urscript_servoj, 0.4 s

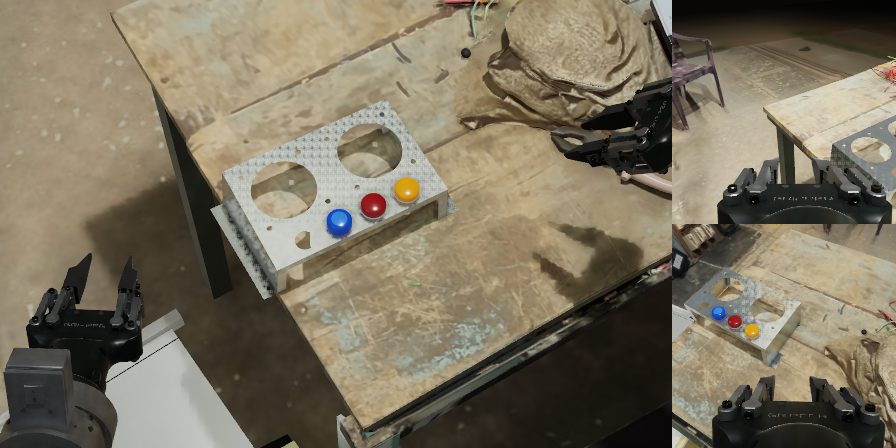R joints -58 16 14 100 46 -41 -34, 503 -364 191, 52 37 -77, 60 -80 2, 36. L joints 67 -61 -8 -116 -32 41 -13, 548 91 182, 83 -33 -44, -39 -92 -5, 35. Camera 98 49 1005, 44 -17 -88, -37 -93 0
servoj([-1.0045, 0.2736, 0.2495, 1.7532, 0.8113, -0.7228, -0.5867]) # right
rq_move(166) # right
servoj([1.1656, -1.0561, -0.1435, -2.0322, -0.5569, 0.7221, -0.2286]) # left
rq_move(166) # left

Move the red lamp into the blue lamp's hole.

servoj([0.0368, 0.2857, -0.8547, 1.6417, 0.9728, -0.7250, -0.5414]) # right
rq_move(168) # right
servoj([0.8888, -0.9342, 0.1624, -1.9842, -0.8740, 0.7259, -0.4493]) # left
rq_move(167) # left
